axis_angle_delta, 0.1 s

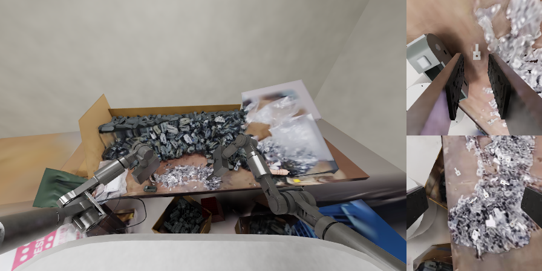R 586 -31 126, 2 49 -87, 100 -2 1, 94. L 568 338 43, 0 0 -100, 88 -48 1, 22. Base. Camera 58 1 858, 77 0 -64, 1 -100 1

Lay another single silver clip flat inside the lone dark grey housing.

right position: 0.0 0.0 0.0
left position: 0.2 0.2 -0.4; rotation: 0.16 -0.04 -0.99 0.4; gripper: 1.6
